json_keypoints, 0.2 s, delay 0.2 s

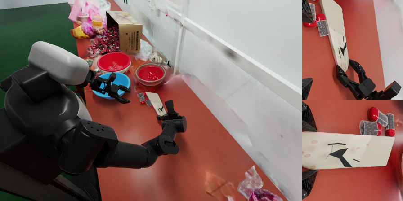R 591 -95 15, 37 65 -66, 87 -50 -1, 67. L 464 108 176, 59 -58 -56, -71 -71 0, 91. Camera -18 -500 966, 51 44 -73, 65 -76 0
{"right": {"points": [546.8, -173.0, 94.9, 553.2, -73.4, 15.3, 628.8, -116.7, 14.9]}, "left": {"points": [393.4, 177.8, 243.4, 424.9, 68.4, 176.1, 503.3, 147.1, 176.5]}}

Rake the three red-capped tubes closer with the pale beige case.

{"right": {"points": [537.5, -169.5, 95.7, 539.3, -73.4, 15.5, 605.5, -101.4, 15.5]}, "left": {"points": [393.3, 177.8, 243.2, 424.5, 68.1, 176.0, 503.5, 147.4, 176.3]}}
